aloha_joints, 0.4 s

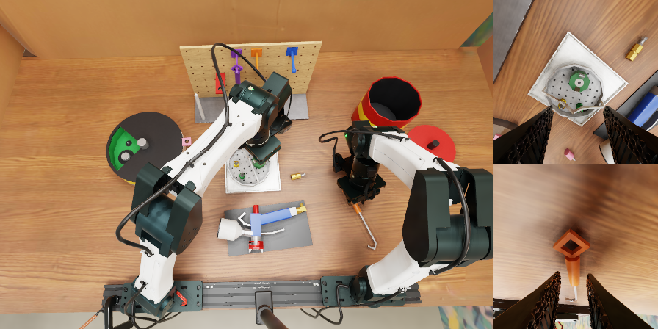R joints 0 107 60 -63 7 -19, 229 -271 27, -33 -13 -94, 34 -94 1, 31. L joints -35 124 109 -73 1 16, 352 -1 114, 4 -4 -100, -77 -63 0, 59. Camera 68 26 801, 34 0 -94, -3 -100 -1
[-0.612, 2.161, 1.909, -1.268, 0.011, 0.271, 0.61, 0.005, 1.864, 1.050, -1.095, 0.130, -0.332, 0.32]

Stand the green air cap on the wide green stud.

[-0.619, 2.240, 1.943, -1.271, 0.012, 0.476, 0.62, 0.028, 1.845, 1.168, -1.208, 0.127, -0.318, 0.32]
